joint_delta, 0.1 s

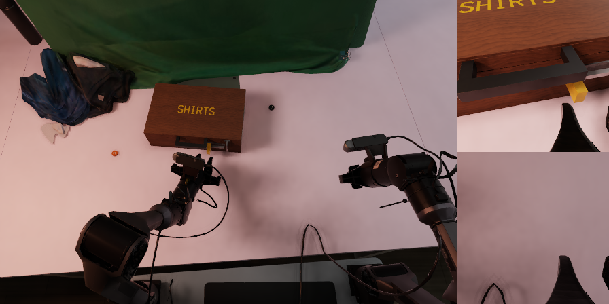R joints 3 68 -51 2 60 -4, 246 -278 166, 30 2 -95, 9 -100 0, 32. L joints -27 102 -29 -13 -40 7, 364 123 66, 82 -31 -48, -36 -93 -1, 30. Camera -2 56 903, 42 -1 -91, -7 -100 -2

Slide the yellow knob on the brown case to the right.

R500500500500500500501 L503546459508486494505
